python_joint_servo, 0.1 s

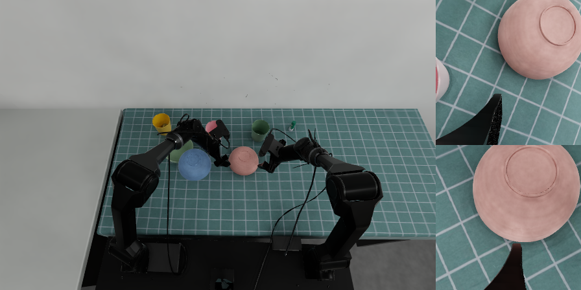R joints 8 109 -57 52 33 -99, 370 -156 64, 24 44 -86, 90 -44 2, 77. L joints -26 117 -87 -31 53 52, 365 21 98, -2 -49 -87, -88 -41 25, 100. Camera -36 16 947, 46 2 -89, 3 -100 -1
right.servo_j([0.142, 1.901, -0.999, 0.900, 0.574, -1.735])
right.gripper.move(0.077)
left.servo_j([-0.449, 2.036, -1.510, -0.545, 0.928, 0.904])
left.gripper.move(0.100)

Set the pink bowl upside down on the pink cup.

right.servo_j([0.159, 1.941, -0.980, 0.945, 0.566, -1.808])
right.gripper.move(0.076)
left.servo_j([-0.465, 2.117, -1.580, -0.566, 0.965, 0.869])
